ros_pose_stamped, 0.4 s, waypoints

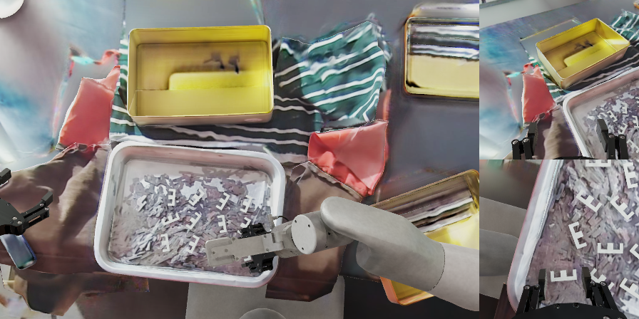R 205 75 48, -15 45 -88, 95 31 0, 42. L 265 422 276, 76 -33 -56, -39 -92 1, 71. Camera 186 86 1000, 21 2 -98, 8 -100 0
right_pose: {position: {x: 0.2045, y: 0.0748, z: 0.0480}, orientation: {x: -0.570, y: -0.785, z: -0.141, w: 0.197}}
right_gripper: {position: 0.0424}
left_pose: {position: {x: 0.2655, y: 0.4219, z: 0.2758}, orientation: {x: 0.866, y: -0.174, z: 0.458, w: 0.099}}
left_gripper: {position: 0.0706}

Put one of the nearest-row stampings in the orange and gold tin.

right_pose: {position: {x: 0.2041, y: 0.0730, z: 0.0219}, orientation: {x: -0.560, y: -0.792, z: -0.139, w: 0.199}}
right_gripper: {position: 0.0440}
